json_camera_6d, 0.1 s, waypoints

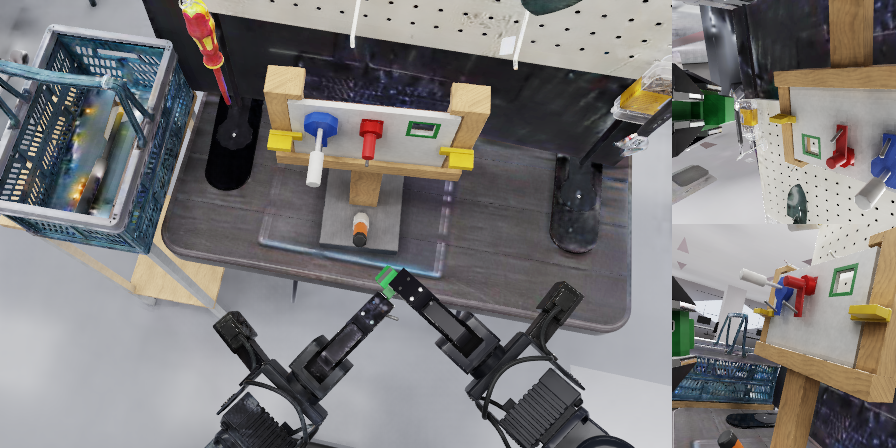R 81 73 667, -72 -67 19, 12 15 98, 33. L 52 100 666, 69 -72 2, -12 -14 -98, 14. Camera 857, 0 -33 -94
{"right": {"position": [0.081, 0.073, 0.667], "rotation": [0.685, -0.728, 0.023, 0.122, 0.146, 0.982], "gripper": 0.033}, "left": {"position": [0.052, 0.100, 0.666], "rotation": [-0.710, -0.680, 0.182, -0.117, -0.141, -0.983], "gripper": 0.014}}

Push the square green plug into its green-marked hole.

{"right": {"position": [0.082, 0.074, 0.667], "rotation": [0.687, -0.727, 0.023, 0.120, 0.144, 0.982], "gripper": 0.021}, "left": {"position": [0.052, 0.101, 0.667], "rotation": [-0.709, -0.681, 0.183, -0.117, -0.142, -0.983], "gripper": 0.028}}
